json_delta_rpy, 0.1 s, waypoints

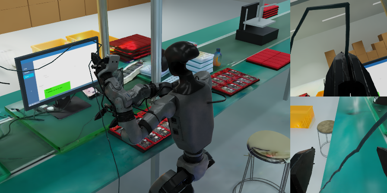R 148 340 234, -9 96 -28, 100 9 -1, 80. L 219 314 499, 83 -13 54, 4 -96 -29, 3. Camera -796 1013 958, 64 -61 -47, -69 -72 0

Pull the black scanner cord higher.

{"right": {"position": {"x": -5.8, "y": 4.3, "z": 2.1}, "rotation": {"roll": 0.7, "pitch": -0.4, "yaw": 0.0}}, "left": {"position": {"x": -1.6, "y": 2.7, "z": 8.0}, "rotation": {"roll": -0.9, "pitch": -1.4, "yaw": -0.9}, "grip": 0.00}}
